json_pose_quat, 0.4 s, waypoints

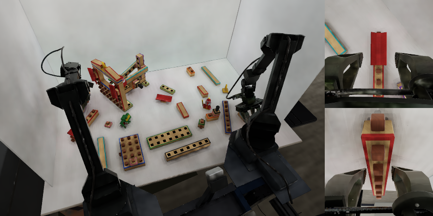R 150 -456 25, -51 0 -86, 0 -100 0, 44. L 453 367 147, -33 33 -89, 70 72 1, 56. Camera -220 190 828, 60 -24 -76, -38 -92 -1
{"right": {"position": [0.150, -0.456, 0.025], "rotation": [0.001, 0.964, 0.001, -0.265], "gripper": 0.044}, "left": {"position": [0.453, 0.367, 0.147], "rotation": [0.220, -0.363, -0.900, -0.095], "gripper": 0.056}}

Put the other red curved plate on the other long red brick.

{"right": {"position": [0.173, -0.451, 0.069], "rotation": [0.002, 0.961, -0.010, -0.275]}, "left": {"position": [0.452, 0.366, 0.146], "rotation": [0.220, -0.363, -0.901, -0.094]}}
